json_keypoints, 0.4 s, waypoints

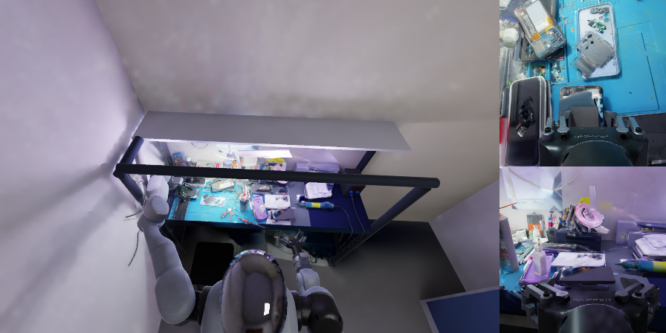R 416 -219 109, 95 14 -29, 15 -99 0, 102. L 658 421 36, 19 -36 -91, -97 8 -23, 54. Camera -64 15 1239, 64 1 -77, 4 -100 2
{"right": {"points": [302.4, -235.5, 144.4, 407.1, -158.5, 109.4, 424.9, -278.9, 109.3]}, "left": {"points": [635.2, 463.9, 145.4, 621.9, 424.0, 27.0, 694.0, 417.7, 44.4]}}

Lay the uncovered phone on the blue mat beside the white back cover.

{"left": {"points": [531.3, 351.0, 153.6, 527.1, 309.8, 37.5, 581.4, 305.0, 50.8]}}
